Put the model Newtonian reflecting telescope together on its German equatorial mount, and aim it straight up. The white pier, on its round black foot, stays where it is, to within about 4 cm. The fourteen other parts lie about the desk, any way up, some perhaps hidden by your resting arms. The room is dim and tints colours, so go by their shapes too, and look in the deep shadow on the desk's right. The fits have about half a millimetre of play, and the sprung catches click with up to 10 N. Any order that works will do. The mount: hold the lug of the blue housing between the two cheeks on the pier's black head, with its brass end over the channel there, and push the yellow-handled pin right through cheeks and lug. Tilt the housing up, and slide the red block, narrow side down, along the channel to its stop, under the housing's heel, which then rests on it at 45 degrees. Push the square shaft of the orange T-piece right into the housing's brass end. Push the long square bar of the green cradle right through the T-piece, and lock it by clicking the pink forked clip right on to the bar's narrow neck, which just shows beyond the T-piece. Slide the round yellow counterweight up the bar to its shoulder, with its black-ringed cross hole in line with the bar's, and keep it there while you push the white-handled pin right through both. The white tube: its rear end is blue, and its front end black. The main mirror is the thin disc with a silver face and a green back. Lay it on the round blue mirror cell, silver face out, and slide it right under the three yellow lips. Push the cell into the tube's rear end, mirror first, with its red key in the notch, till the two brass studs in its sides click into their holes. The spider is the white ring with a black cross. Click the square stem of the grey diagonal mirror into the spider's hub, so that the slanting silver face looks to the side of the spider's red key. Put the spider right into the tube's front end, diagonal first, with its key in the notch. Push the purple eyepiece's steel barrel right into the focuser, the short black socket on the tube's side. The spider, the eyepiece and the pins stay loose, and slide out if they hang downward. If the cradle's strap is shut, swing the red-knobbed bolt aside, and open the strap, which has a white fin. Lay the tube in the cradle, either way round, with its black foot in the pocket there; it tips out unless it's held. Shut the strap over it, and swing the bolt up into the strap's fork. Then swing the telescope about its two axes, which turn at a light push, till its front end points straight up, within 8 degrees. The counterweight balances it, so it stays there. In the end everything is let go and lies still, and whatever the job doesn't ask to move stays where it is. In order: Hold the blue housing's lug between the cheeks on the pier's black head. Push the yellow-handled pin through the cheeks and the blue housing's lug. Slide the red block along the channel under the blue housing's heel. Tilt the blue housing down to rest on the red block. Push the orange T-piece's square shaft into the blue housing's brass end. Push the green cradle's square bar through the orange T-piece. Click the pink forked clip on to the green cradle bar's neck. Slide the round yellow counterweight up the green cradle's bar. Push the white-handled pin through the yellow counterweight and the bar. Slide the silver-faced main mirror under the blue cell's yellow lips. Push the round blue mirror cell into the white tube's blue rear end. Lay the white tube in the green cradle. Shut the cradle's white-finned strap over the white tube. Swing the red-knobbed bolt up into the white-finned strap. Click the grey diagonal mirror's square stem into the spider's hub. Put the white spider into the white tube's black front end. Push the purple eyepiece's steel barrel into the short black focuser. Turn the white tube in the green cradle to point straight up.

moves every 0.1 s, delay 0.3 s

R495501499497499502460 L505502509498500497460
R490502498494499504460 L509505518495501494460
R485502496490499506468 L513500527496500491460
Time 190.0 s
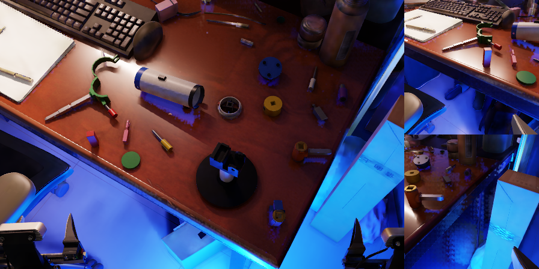C562 R578696306503523597600499497088 L424695311498523597600500502088

R483502495488499506488 L516494533497498489476
R483502495488499506500 L516491534498497489489
R477504495486499505500 L518493533495496488500
R469505495484498504500 L521495531492495488500
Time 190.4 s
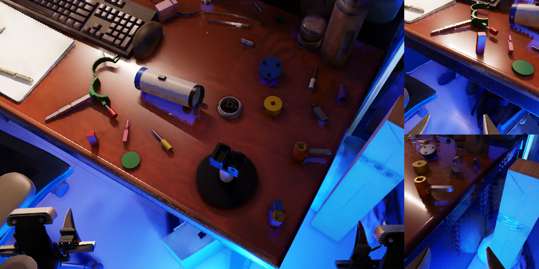C562 R573697305499532595600503500044 L429701317501536593600494502038

R478503497489500503500 L515496521494496491500
R479502498492502502500 L512500515493496493500
R472502498491502500500 L514503515490495494500
R466501498491502500500 L517502517489495493500
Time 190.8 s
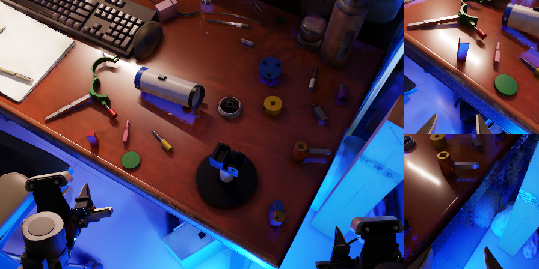C562 R561700304491551586600508505043 L438700329503546589598480507031

R466502499494504499500 L516502515488494494500
R466503500496506498500 L516502514488494495500
R466502501497506497500 L516503514488493496500
R481499501499505499500 L509503507492495498500
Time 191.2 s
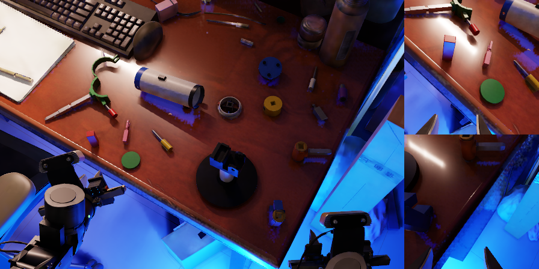C562 R548702303492562578600507505043 L444701335502558582596475515031

R483502503501506499500 L512502510490493498500
R476506506502507497500 L520501516486490498500
R481507510502505498500 L527501520484488498500
R493506514503504501500 L525504517483486500500
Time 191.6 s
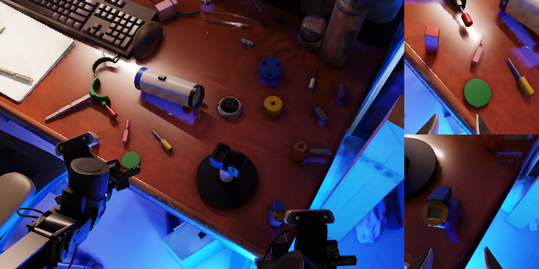C562 R538704303498565576600502500043 L450701340499568573594475525031

R500502511503502501500 L525505515483485502500
R500499505 L525504514484484503500
R500498501 L514503506489489503500
L514504504490490504500
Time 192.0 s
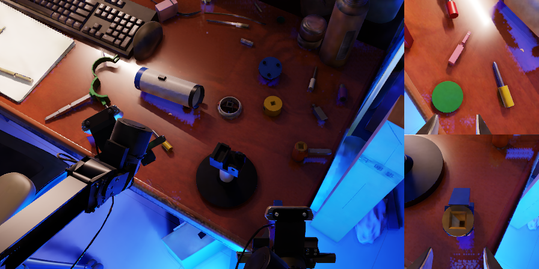C562 R533707307502564576600501496043 L461701348491579560589479540031

L519503507490490505500
L521504507490490505500
L515508500491494504500
L509509497493496503500
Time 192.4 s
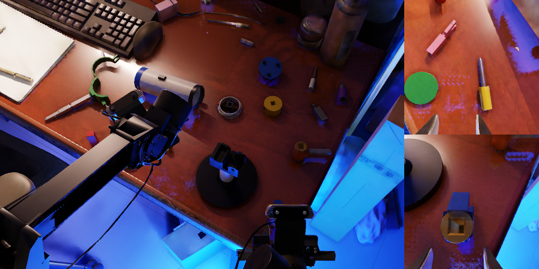C562 R533707307502564577600501496043 L472703354480587545582490556031

L508508497495498502500
L507507498496499501500
L506505498497499500500
L503505498
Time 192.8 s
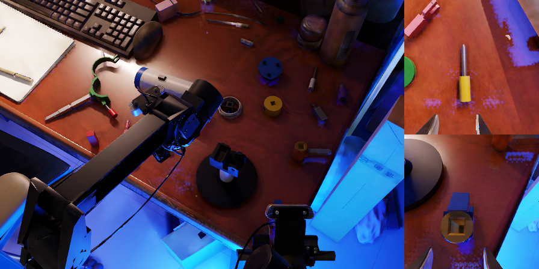C562 R533707307502564577600501496043 L478706355475590536580497560031

L499505499
L497506500
L497507501
L497506501
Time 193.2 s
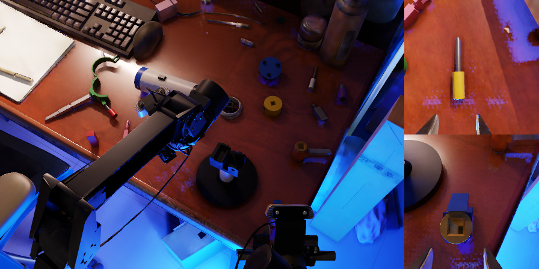C562 R533707307502563577600501496043 L480708355476591534579498561031

L498503500
L498501499
L498501499
L498501498
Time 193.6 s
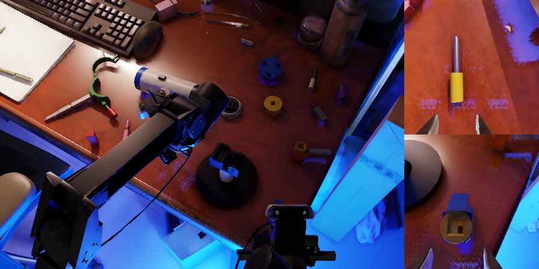C562 R533707307502563577600501496043 L480710355476591534579498561031

L498500498
L498500499
L498500499
L498499499
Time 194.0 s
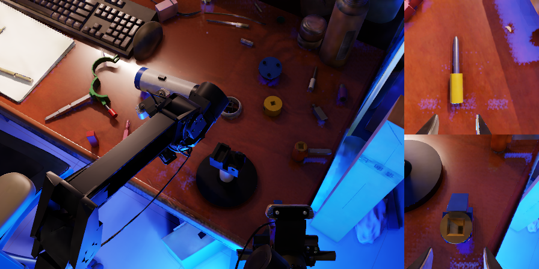C562 R533707307502563577600501496043 L480711355476591534579498561031

L498499499
L498499499
L498499499
L498499499
L499499499
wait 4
R500503504500501499500 L497505501498500501500
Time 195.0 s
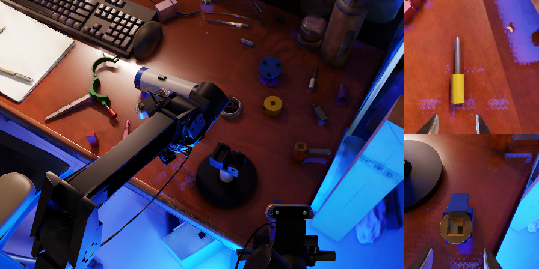C562 R533707307502563577600501496043 L480710355475591534579499561031

R500506509 L495509504
R500507511500502499500 L493512505498499501500
R498506512500502499500 L494512506498499501500
R498507511 L497512505
R499507509 L497510504
R498506507 L498508504
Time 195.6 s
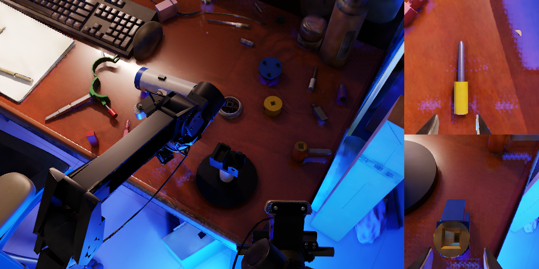C562 R534709311506563577600498494043 L478714357473591531578502562031

R498507506 L498508504
R499506504 L499507502
R499506504 L499505501
R498506504 L499504501
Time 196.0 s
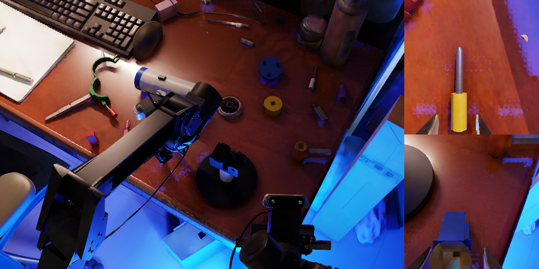C562 R534711314507563577600497493043 L477718358473591531578502562031

R498505502 L499505502
R499503500 L499505502
R499503500 L499504501
R499503500
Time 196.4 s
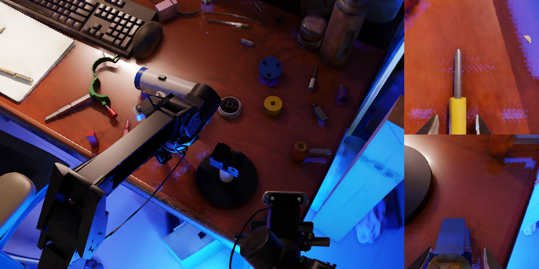C562 R534712315507563577600497493043 L476719359473591531578502562031

R499503499
R499503499
R499503499
R499502499
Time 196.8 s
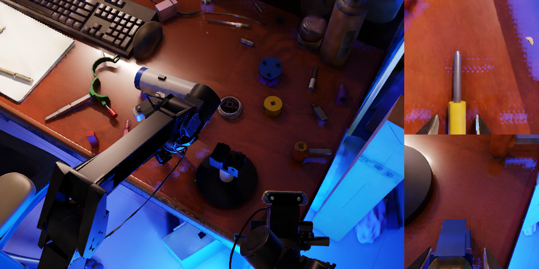C562 R534712316507563578600497493043 L476720359473591531578502562031

R499502499
R499503499
R499503499
R499502499
R499502499
R499503499
R499503499
R499503499499500501460 L500500500500500500468
R499502499499500501460 L500500500500500500468
R499502499499499501473 L500500500500500500483
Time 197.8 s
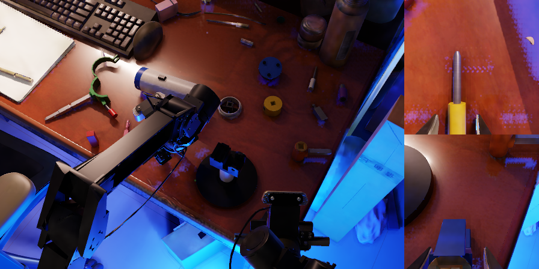C562 R534712316507563578600497493043 L476720359473591531578502562031

R499503499499499501476 L500500500500500500488
R499502499499500501476 L500500500500500500488
R499502499499500501476 L500500500500500500488
R499503499
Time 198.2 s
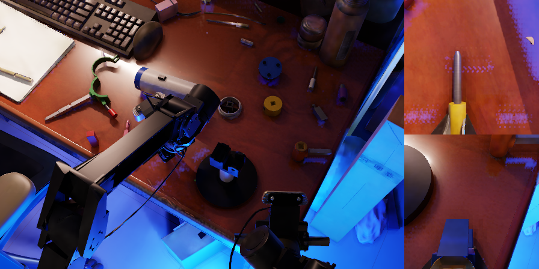C562 R534712316507563577600498493024 L476720359473591531578502562012

R499502499
R499502499
R499502499
R499502499
R499503499
R499502499
R499502500
R499502499
R499491500498499500490 L501489498500500498490
R499480500498498499490 L501478496
R496471505495494495490 L504472486500500490490
R493469509492490491490 L507472477501500483490
R492472509489487489490 L510478473500501478490
R493475508488486488490 L512482474501501478490
R492478508488485488490 L513484475501501478490
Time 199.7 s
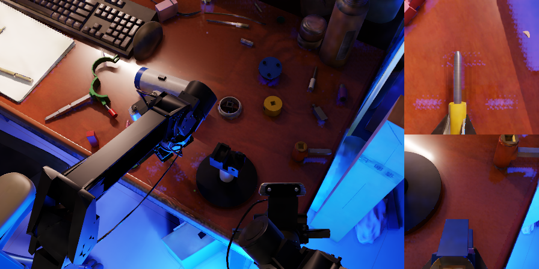C562 R532704317505567574600495498024 L477714355480594529579497562012

R492479508488484489490 L514484475501502477490
R491480508488483490490 L515485476502503477490
R491481508488483490490 L515485478503504478490
R491482507488483491490 L516486480504505478490
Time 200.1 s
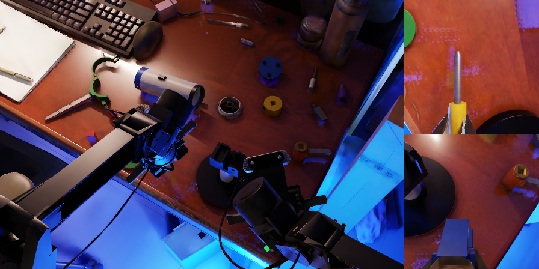C562 R528693322502578563597482519024 L480707342510596527576475560012

R491482507488483493490 L516486482505506478490
R491483508488482494490 L517487484506508478490
R490485508488481495490 L518487485507509479490
R490486507488481496490 L518487486508510480490
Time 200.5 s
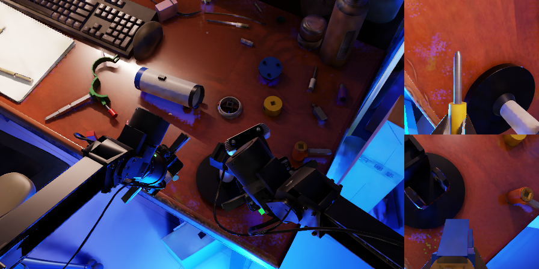C562 R524685326499586550589478541024 L483703332536589528570454555012

R490487506488481497490 L518487486509511481490
R490488506488480498490 L518487488510512481490
R490489505488480499490 L518487489511513482490
R489490505488480501490 L517487489512514483490
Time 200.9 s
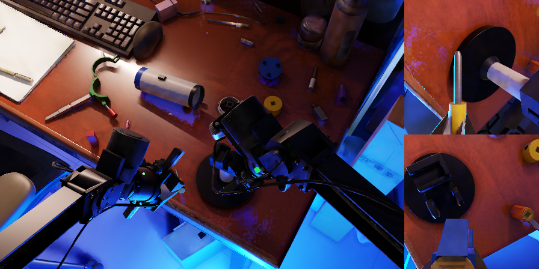C562 R521680330494592538578481560024 L487701326557577528562437547012

R489491505489480502490 L517487489513514483490
R490495503490482502490 L517487490513514483490
R492499501491484502490 L517487490514514484490
R495507498494490502490 L517487490514515485490
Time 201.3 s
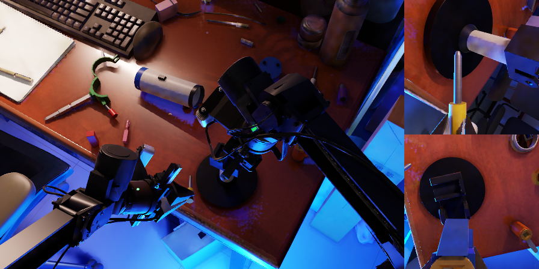C562 R516675334487596523562490578024 L492699320575561525553421531012

R498513496496495502490 L516489489514515486490
R498507498499498503490 L516489490514516486490
R497498501501499504490 L515489490514515487490
R497494500501499503490 L511490493511511490490
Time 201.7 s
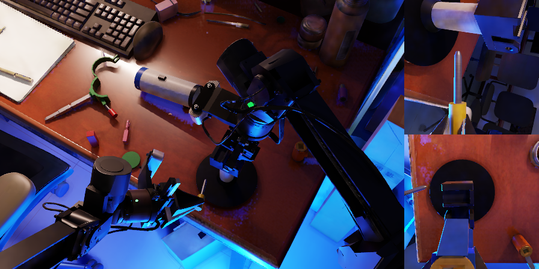C562 R515678335484598510549499587024 L498697315590541518540409510012

R497495499 L510491495509509492490
R498496498 L510492496509510493490
R498498498 L508494497507508494490
R498499498 L506493501505505496490
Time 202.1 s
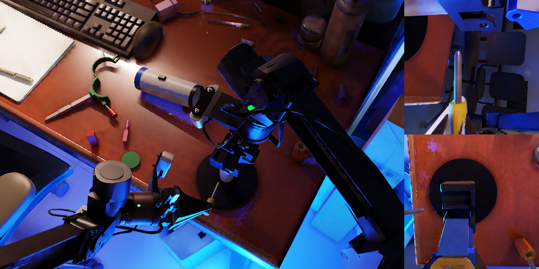C562 R514678336482598512548498587024 L501695313595528510529404495012

R498498498 L506494504503503497490
R498499498 L506495505503502498490
R498499498 L506496505502502498490
R498499498 L505495504502502498490
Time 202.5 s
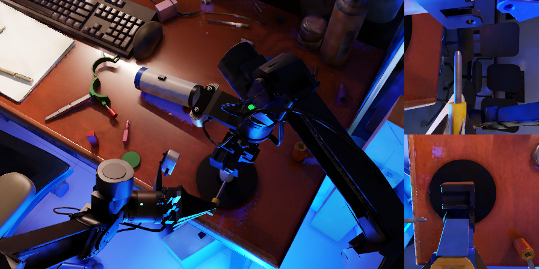C562 R514678336482598512548498587024 L503694314597524506524404489012

R498499498 L503495501502502498490
R498498498 L502496499
R498498498 L502496499
R498498498 L502496499
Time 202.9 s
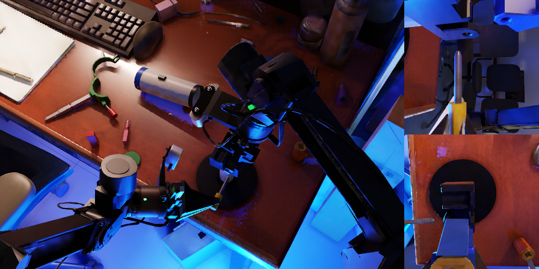C562 R514678336483598512548498588024 L504694316597524506524404488012

R498498498 L502496499
R498498498 L502496498
R498498498 L502496498
R498498498 L502496499
L502496499
L502496499
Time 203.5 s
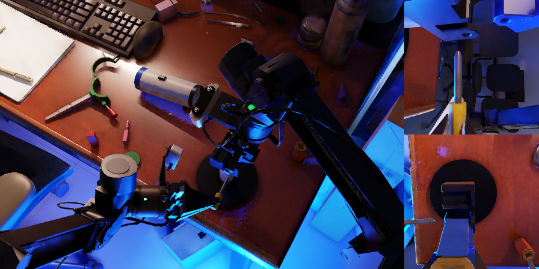C562 R514678336482598512548499588024 L504695316597523506524404488012

L502496499
L502496499
L502496499
L502495498
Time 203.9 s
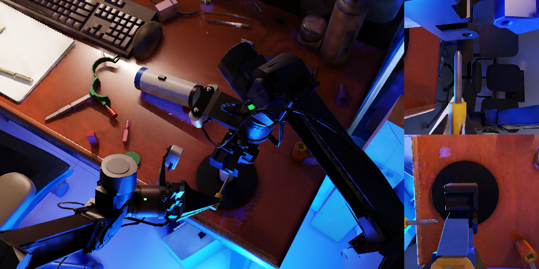C562 R514678336481598511548499588024 L504695316597524506524404488012

L502495498
L502497499
L502497500
R500502500 L502497499
R499503500500498500490 L501497499
R498504501 L501497499
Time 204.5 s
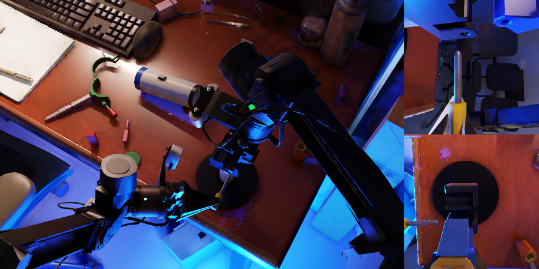C562 R514678335481598511548499588024 L505694316597523505523404488012

R498504502500497501490 L501497499
R499504502 L501497499
R499505502 L501497499
R499505502 L501497499
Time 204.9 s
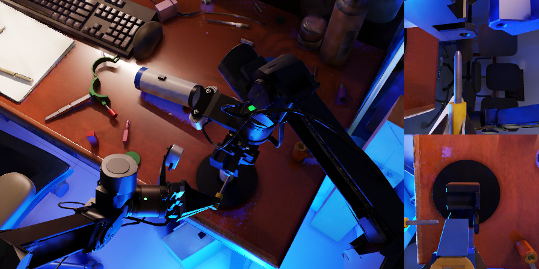C562 R514679335481598510545500589024 L505694316597523505523404488012

R499504502 L501497499
R499504502 L501497500
R499505502 L501498500
R499505502
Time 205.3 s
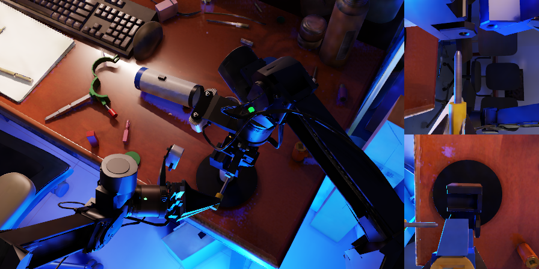C562 R514680335480598509545500590024 L505694315597522505523403487012

R499506501
R499507501
R499506501
R499506501
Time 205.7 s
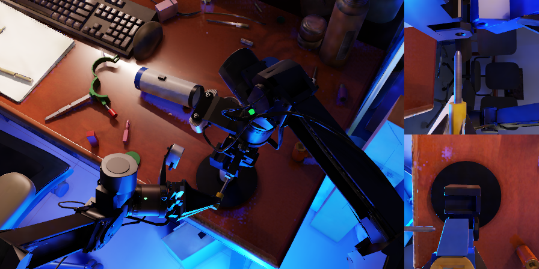C562 R514682335480597510545500589024 L505694315597522505523403487012

R499506501
R499505501
R499505501
R499503501
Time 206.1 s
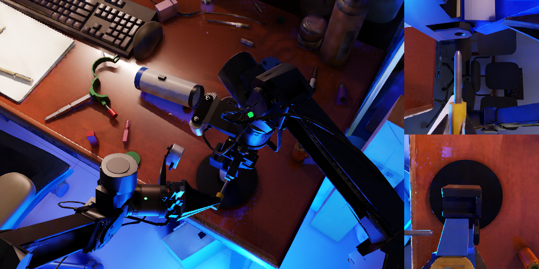C562 R514684335481598510545500589024 L505694315597522505522403487012

R499502501
hold
hold
hold
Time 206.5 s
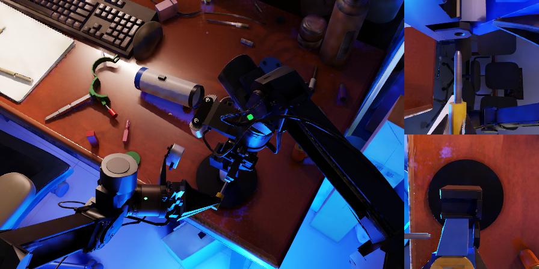C562 R513685335480598510545500589024 L505693315597522505522403487012

hold
L500500501
L501499503500501500490
L501499504
L500501504
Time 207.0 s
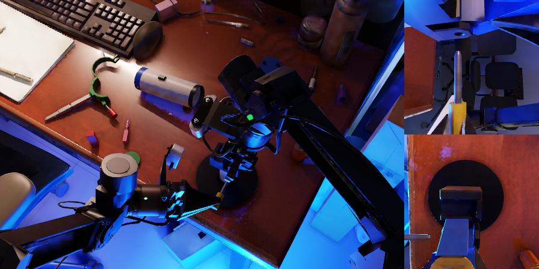C562 R513686336480597510545500590024 L505693315597522505522403487012

L500503503
L501503503
L500503502
L499503501
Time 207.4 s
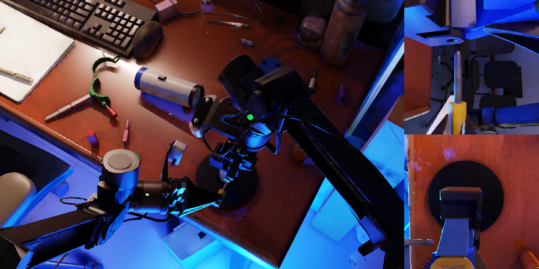C562 R513686336480597510545500590024 L506692317598521503521403486012

L499503500
L499503500
L499503501
L499503500
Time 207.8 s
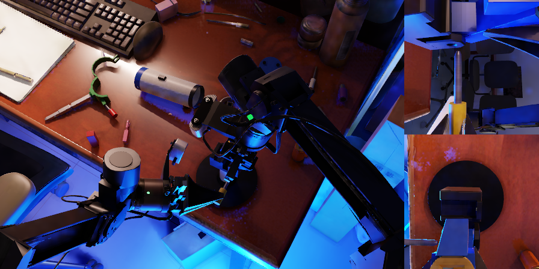C562 R513686336480597510545500589024 L506692317598521503522403486012

L499503500
L499503500
L499503500
L499503500
L499503500
L499502500
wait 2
L499501501
L499502502
L499501503
L499500503
L500500503
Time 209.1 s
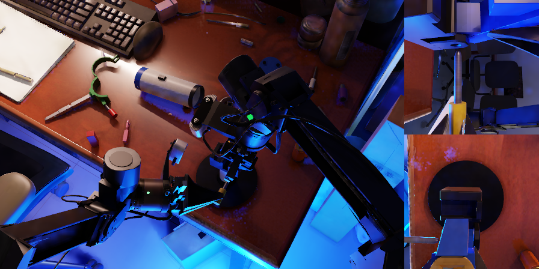C562 R513686336480597510545500590024 L506693317598522503522403487012

L502500503
L502500504
L502499504
L502500504
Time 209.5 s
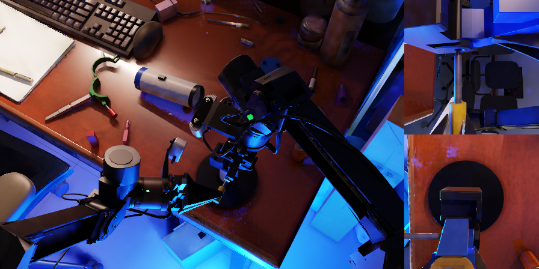C562 R513686336480597510545500590024 L506693319597522503522403487013

L502500504
L502500503
L501500502
hold
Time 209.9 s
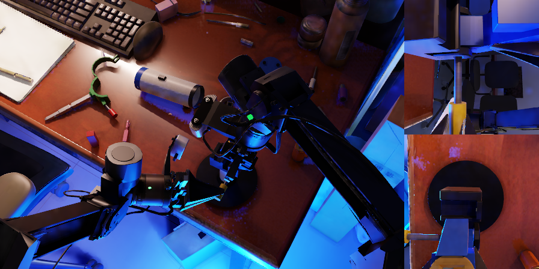C562 R513686336480597510545500590024 L507693320598522503522403486013

hold
L502500505
L504500508
L504500509499500501490
L504501509
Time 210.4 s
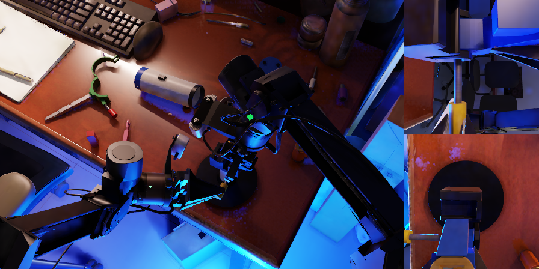C562 R513686336480597510545500590024 L507693321598522503522403486013

L504501508
L504500508
L502500506
L502501506
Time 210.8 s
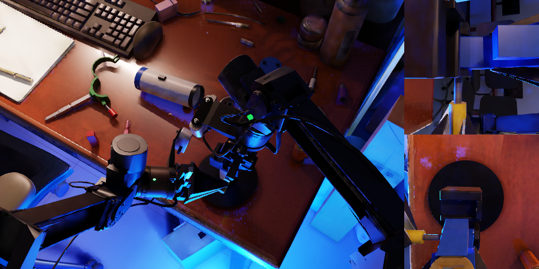C562 R513686336480597510545500589024 L509693324597522502522403487013

L503501508
L503500509
R498500498 L503501509
R498500498 L503501510502497500490
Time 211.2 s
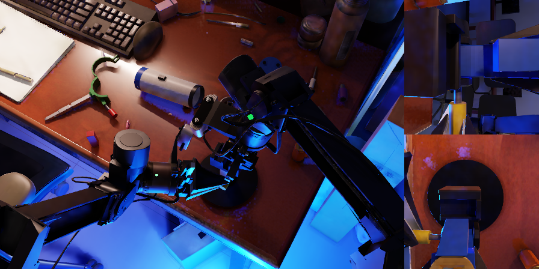C562 R514686336481598510545500589024 L510693325598522500522403488013

R497500498 L503500511502497501490
R496500497 L503500512502496501490
R496500496 L502501512502496501490
R495500496 L501500511502496501490
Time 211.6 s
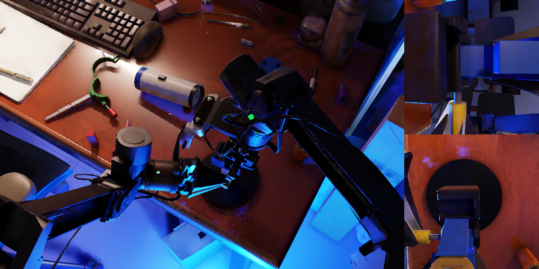C562 R515686336482598511546498589024 L510693326598521498521403488013

R495500496 L501500511502495501490
R495500496 L501500510502495502490
R495500496 L501500510502495502490
R495500496 L500501510502495501490
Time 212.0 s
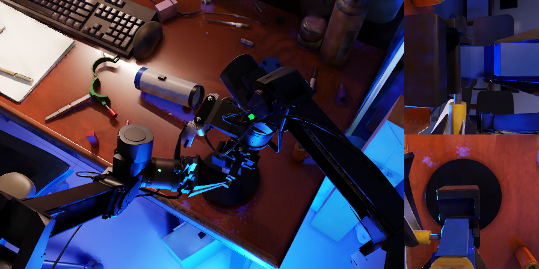C562 R515686337482598512546498589024 L511693326598521497520403488012

R495500496 L500500510502495501490
R495500496 L501500510502495501490
R495500496 L501500510502495501490
R495500496 L500500510502494501490
